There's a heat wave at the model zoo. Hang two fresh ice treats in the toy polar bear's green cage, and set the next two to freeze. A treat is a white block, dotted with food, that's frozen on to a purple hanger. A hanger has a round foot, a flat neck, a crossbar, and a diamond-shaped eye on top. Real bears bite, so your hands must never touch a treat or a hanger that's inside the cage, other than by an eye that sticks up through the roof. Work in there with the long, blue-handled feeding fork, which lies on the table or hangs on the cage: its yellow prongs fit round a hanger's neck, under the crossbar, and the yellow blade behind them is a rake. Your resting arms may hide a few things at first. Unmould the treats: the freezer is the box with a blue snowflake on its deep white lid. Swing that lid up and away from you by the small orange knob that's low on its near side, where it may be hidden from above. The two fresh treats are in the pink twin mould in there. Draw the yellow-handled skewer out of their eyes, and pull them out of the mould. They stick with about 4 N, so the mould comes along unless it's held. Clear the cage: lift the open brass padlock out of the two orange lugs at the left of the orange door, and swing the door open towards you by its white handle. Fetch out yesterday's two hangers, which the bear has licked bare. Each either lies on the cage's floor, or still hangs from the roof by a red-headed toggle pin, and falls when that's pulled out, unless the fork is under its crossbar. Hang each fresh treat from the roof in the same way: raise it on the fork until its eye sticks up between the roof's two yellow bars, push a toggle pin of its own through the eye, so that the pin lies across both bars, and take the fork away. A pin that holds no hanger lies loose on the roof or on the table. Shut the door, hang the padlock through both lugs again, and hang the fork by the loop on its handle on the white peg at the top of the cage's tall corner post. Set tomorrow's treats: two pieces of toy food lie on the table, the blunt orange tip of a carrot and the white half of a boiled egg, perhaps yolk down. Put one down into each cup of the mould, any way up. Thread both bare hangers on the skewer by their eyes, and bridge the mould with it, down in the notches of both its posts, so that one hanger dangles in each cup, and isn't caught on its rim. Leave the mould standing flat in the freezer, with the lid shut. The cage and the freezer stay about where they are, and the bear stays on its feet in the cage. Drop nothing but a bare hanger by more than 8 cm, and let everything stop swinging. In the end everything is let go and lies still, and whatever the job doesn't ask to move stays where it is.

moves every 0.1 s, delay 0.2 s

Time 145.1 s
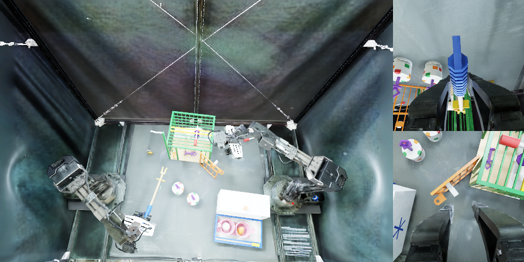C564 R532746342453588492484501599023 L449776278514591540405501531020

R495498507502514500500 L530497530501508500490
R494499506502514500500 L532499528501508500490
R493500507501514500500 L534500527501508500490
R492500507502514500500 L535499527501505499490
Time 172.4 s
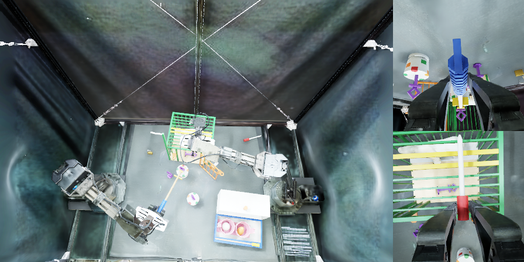C564 R506752356508590544599497486014 L465782285520588543410499543020

L526493525500493498490
L521494522500495498490
L521494525500496498490
L522496528500497499490
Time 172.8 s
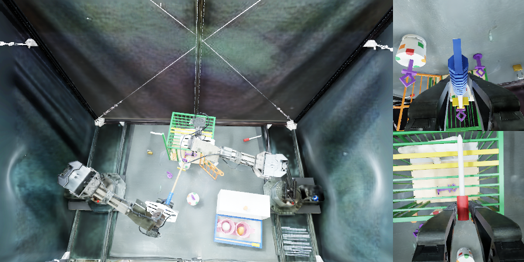C564 R506752356508590544599497486014 L473780294515588546405499532020

L519496522
L524495521499496498490
L530494520499495498490
L536494524499492498490
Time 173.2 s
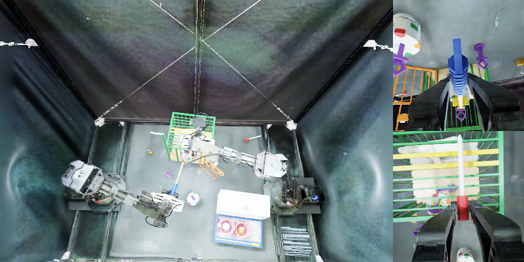C564 R506752356508590544599497486014 L478779304512588547404498528020

L537494525499491498490
L535493521499493498490
L532493518499495498490
L523493511500497498490
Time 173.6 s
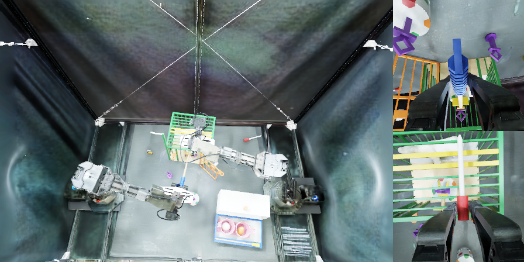C564 R506752356508590544599497486014 L489779312508588547402499520020

L519493508500497498490
L519492507
L518493507499498498490
L516492507499498498490
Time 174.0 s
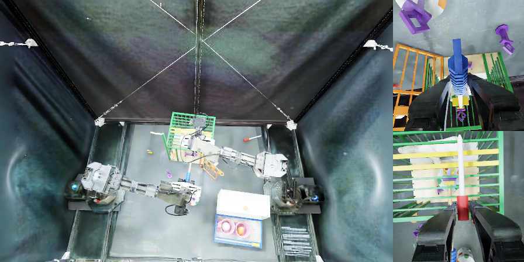C564 R506752356508590544599497486014 L495779317506588547401498516020

L512492507
L510492507
L509493507501500498490
L509492507
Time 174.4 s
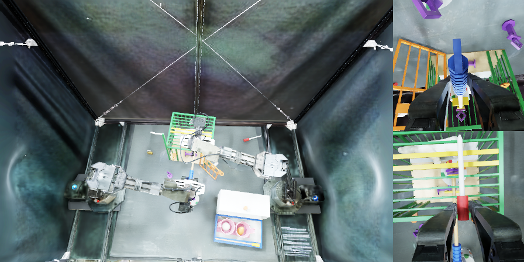C564 R506752356508590544599497486014 L498778320505588547401498514020

L509492508
L508492506501499497490
L507492504501499497490
L506493500
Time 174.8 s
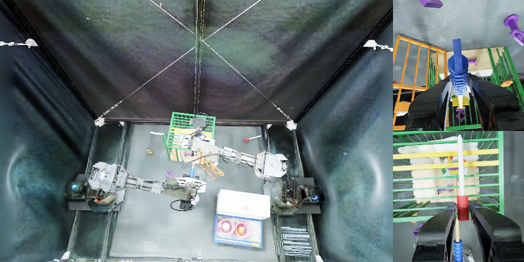C564 R506752356508590544599497486014 L499778322504588547401498514020

L506493500
L506493500
L506492500
L504494500
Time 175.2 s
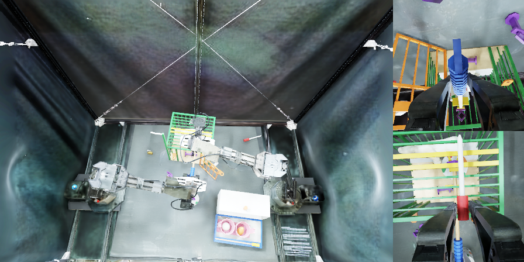C564 R506752356508590544599497486014 L500778323505588548401498513020

L502497500
L501498500
hold
hold
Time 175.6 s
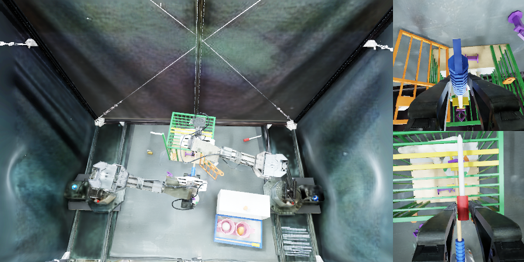C564 R506752356508590544599497486014 L501776323506587548401500513020

hold
R496501486 L500496498
R492502475500498500490 L500494497
R493502476 L500496497
R494505478 L500492497
R496508483 L500490498
R499509490 L500490498
